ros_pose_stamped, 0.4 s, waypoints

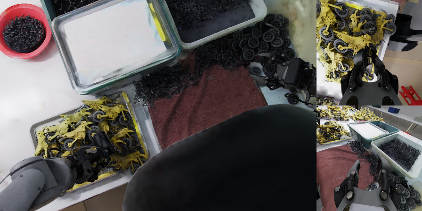R 306 -318 169, 64 74 -18, 76 -63 15, 51. L 219 206 105, -1 -40 -92, -98 -17 8, 6. Camera 194 29 944, 14 -6 -99, -37 -93 0
right_pose: {position: {x: 0.3062, y: -0.3181, z: 0.1687}, orientation: {x: -0.671, y: -0.373, z: -0.602, w: 0.219}}
right_gripper: {position: 0.0508}
left_pose: {position: {x: 0.2193, y: 0.2062, z: 0.1046}, orientation: {x: 0.753, y: -0.626, z: 0.127, w: 0.160}}
left_gripper: {position: 0.0062}

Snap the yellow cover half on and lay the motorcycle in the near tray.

right_pose: {position: {x: 0.3060, y: -0.3179, z: 0.1687}, orientation: {x: -0.671, y: -0.374, z: -0.601, w: 0.220}}
right_gripper: {position: 0.0516}
left_pose: {position: {x: 0.2185, y: 0.2043, z: 0.1006}, orientation: {x: 0.754, y: -0.624, z: 0.128, w: 0.161}}
left_gripper: {position: 0.0000}
